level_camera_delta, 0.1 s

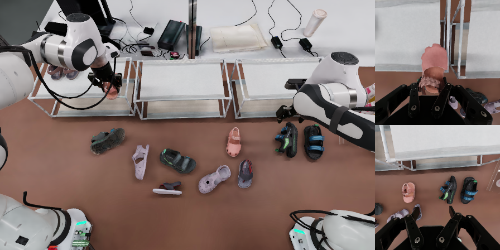R 431 764 407, 0 100 -1, 100 0 0, 85. L -358 761 573, -4 100 -4, 100 4 0, 57. Camera 1012, 0 89 46, 100 0 0

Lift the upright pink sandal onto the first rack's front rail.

R500500500500500500499 L431495519500498496461
